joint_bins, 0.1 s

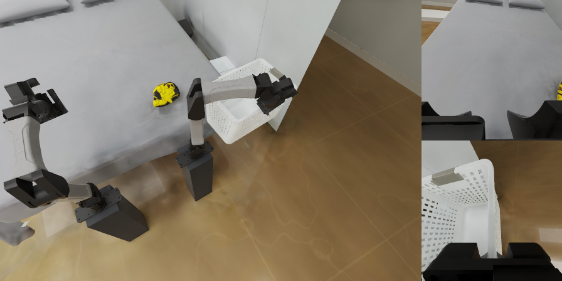R joints -115 91 95 -66 -29 -15, -75 -582 224, 26 -57 -78, -95 -4 -29, 10. L joints -7 72 82 -49 -2 -7, 327 210 270, 77 -7 -64, -2 -100 7, 72. Camera -477 -45 962, 44 -28 -85, -53 -85 1

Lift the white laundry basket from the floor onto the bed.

132 127 131 125 129 129 0 126 128 130 127 127 126 250
